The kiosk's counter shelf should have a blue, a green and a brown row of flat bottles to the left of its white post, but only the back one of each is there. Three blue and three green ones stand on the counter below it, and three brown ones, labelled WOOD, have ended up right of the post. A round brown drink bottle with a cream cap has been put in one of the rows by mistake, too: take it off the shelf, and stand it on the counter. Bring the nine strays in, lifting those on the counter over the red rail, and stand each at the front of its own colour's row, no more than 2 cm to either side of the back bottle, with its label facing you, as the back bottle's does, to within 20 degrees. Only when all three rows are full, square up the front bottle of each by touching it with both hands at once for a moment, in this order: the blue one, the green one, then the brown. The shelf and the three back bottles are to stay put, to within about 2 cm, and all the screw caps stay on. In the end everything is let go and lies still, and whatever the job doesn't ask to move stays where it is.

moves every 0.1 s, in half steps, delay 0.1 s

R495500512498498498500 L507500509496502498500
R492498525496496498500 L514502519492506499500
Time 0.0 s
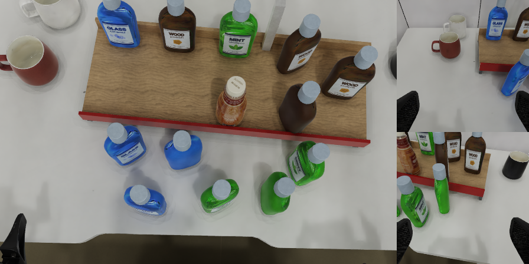C574 R572660248489550586599496514100 L423659264505550586600499495100

R479494562490490497500 L534502549482514498500
R468490595485484493500 L554500574475522494500
R457488630483478491494 L577498604469532491500
R451482651485474491494 L593498621465538489500
R450482665485472493479 L613500623467544491483
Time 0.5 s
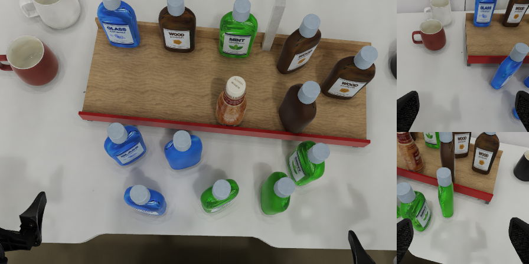C574 R567660264485560578597495523096 L431661275515565574599495484100

R450484669485472493482 L628502618473548492483
R461488674488472497476 L645502600482546498479
R469490675490472499484 L654504587488544503487
R479494678494468503489 L661506575495538506490
R485496678497466506500 L661508571497532510500
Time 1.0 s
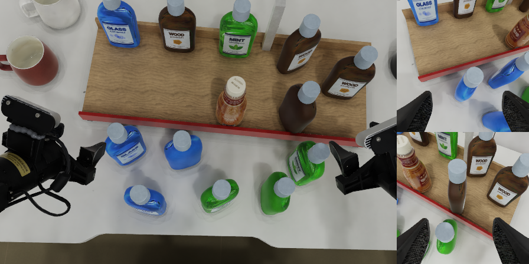C574 R557659302470571564589497545062 L461663297538579549587488452070

R489510676499462508500 L662514566499528512500
R489516672501460510500 L662512562503526510500
R489526651505462510500 L664514558505526510500
R489530633505466510500 L663516556505524510500
R490526591505474508500 L647518552505520508500
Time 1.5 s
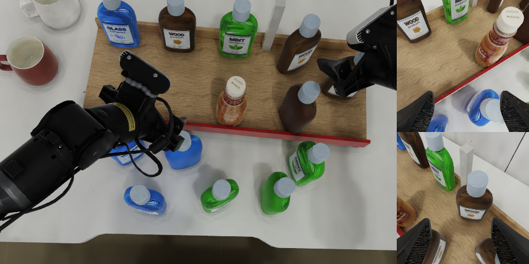C574 R555663336451568555575501566060 L494667310540582541576495435068

R489522561503484506500 L628522543505516508500
R492512529502492504500 L587524531503510508500
R495504512 L558522521501506506500
R496500504 L529514510
L514506503
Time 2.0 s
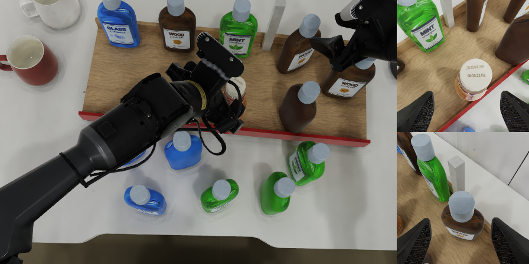C574 R554666343446566552571502570060 L512672317539583539571499430068

L506502499
L506500497
L506500497
L504500498
hold
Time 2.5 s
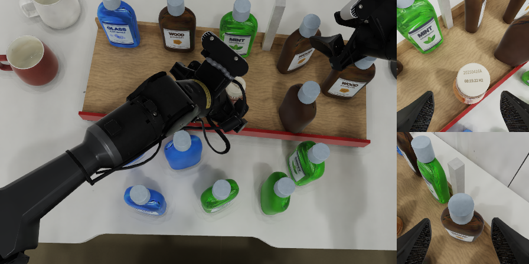C574 R554666344446566552571502571060 L512672317539583539571500429068

hold
hold
L513512507502502498500
L523522512
L532532519504502496500
L538536523505500494500
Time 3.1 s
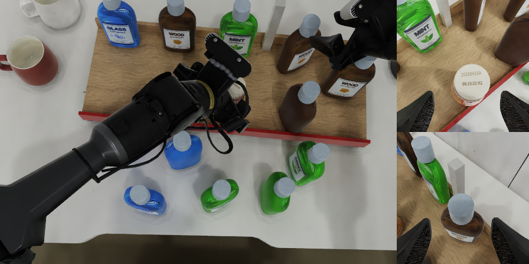C574 R554666344446566552571502571060 L514676318539584538570500429068

L532528521505500494491
L526520520503500494491
L515508515504500496490
L511498509504500496494
L507494507504500496493
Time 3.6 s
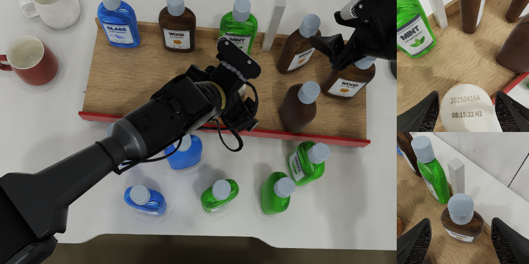C574 R554666344446566552571502571060 L518682320539584539571500429055

L504492506504500496495
L506492505504500496469
L504492506504500496471
L504492504502500496484
L504492504502500498484
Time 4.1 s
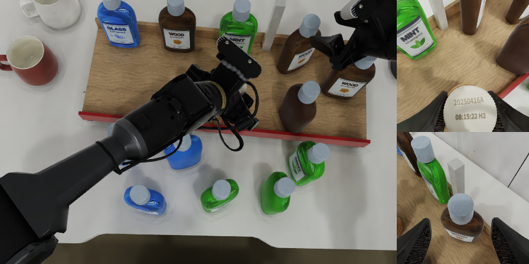C574 R554666344446566552571502571060 L518681321539583539571500429038

L502488504502500498484
L502486504
L495478508
L487468511502498498490
L462460519502492498490
L442452527502488498490
L400444529502480496490
L368440527502474496490
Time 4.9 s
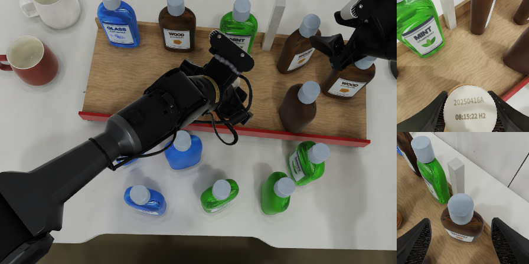C574 R554666344446566552571502571060 L511678324537583541574500433038

L341444514502470498490
L328450505502468498490
L323460491502466498490
L322466483502466498490
L328472464502466496490
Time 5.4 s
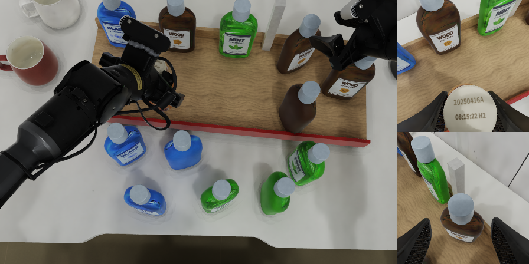C574 R554666344446566552571502571060 L476672325526584548588501452038

L335476450504466496490
L347492429504466496490
L359506418504468498490
L369540421504466498490
L376564430504464498490
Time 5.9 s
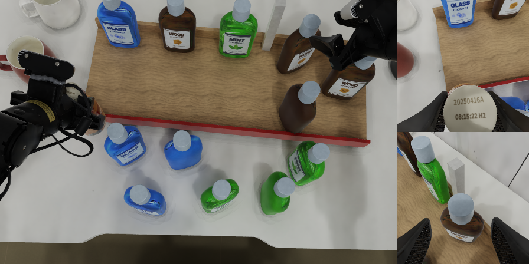C574 R554666344446566552571502571060 L444674310513584553597501475038

L395576449506466496490
L412574461508470495490
L446548480508480497490
L469524495508488497490
L488502503508496497490
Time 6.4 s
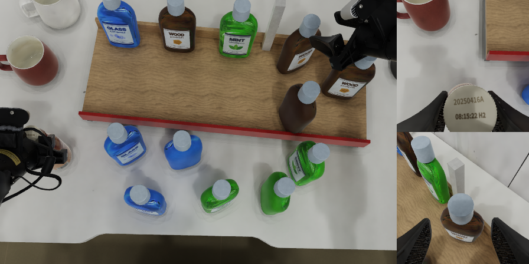C574 R554666344446566552571502571060 L428690301503585553600501493038

L495492506508498497490
L499490506506498497490
L498490504
L498490504
L498490504
L500492504
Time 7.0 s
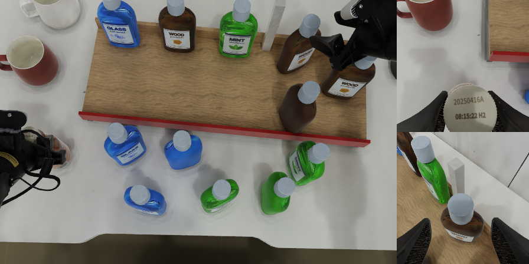C574 R554666344446566552571502571060 L427690301504583555600500494038

L500494504
L500496502
hold
hold
hold
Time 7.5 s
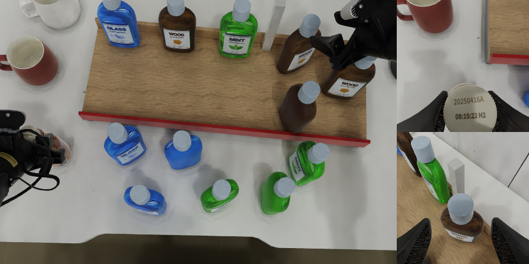C574 R554666344446566552571502571060 L427689302504583556600499494038

hold
R491508509 L500506500
R481516518502500498500 L500514498
R472526524 L500516498502500502490
R465532531 L500516496
R468526529504500500491 L500512498
R474520524504500500491 L500508498
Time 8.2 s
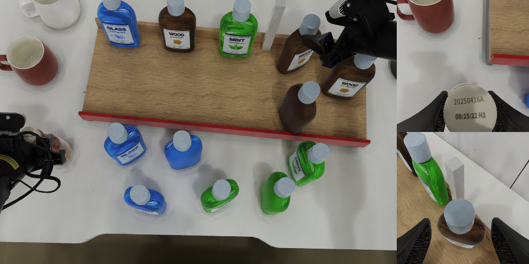C574 R550671348446566552570502571057 L427691301503582558600499496038

R483510515504502500489 L500508498498502502518
R489502509504500500494 L502508496496502502518
R492496505502500500493 L502508496496502502513
R494496503502500500495 L501510492494502501500
R494498503502500500472 L499506488494502501500
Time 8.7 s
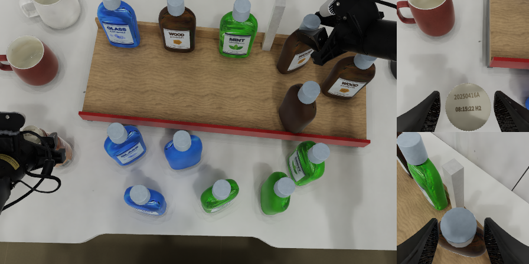C574 R549672350446566553571502571043 L427690302503581559600499495055

R494498503502500498474 L499502486494502501500
R494498503502500498486 L498486474
R496496502500500500487 L497472464
R498494500500500500487 L500456448494494499500
R498490500500500500487 L501450436492490501500
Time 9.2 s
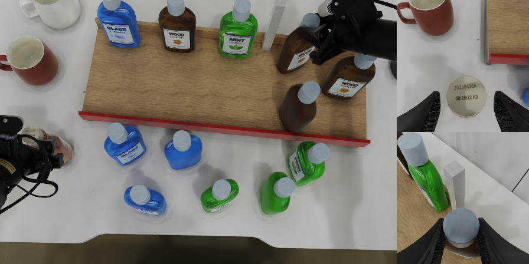C574 R548672350446566553571501571031 L427685298504581559600500494055

R492480497500502500490 L515448439490486499500
R486470495500504500490 L524448448490488501500
R452460484502514500490 L554456471492490499500
R424448474502522500490 L578462491492492499500
R395444467504530502490 L609474511494490501500
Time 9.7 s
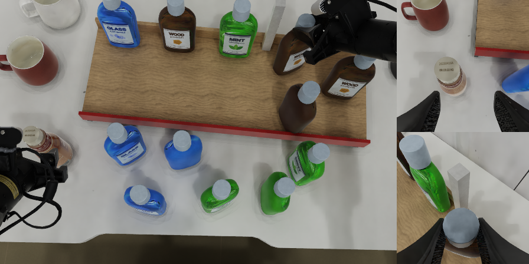C574 R542672348450568553574503567031 L437673291504582557600497497055

R385440468506534501490 L630486523496488502500
R390446475508534503490 L628498523498486504505
R396450485510532503490 L614502522502486504505
R402456500512532503490 L576510518501488506500
R401456514512532503490 L542514517501490506500
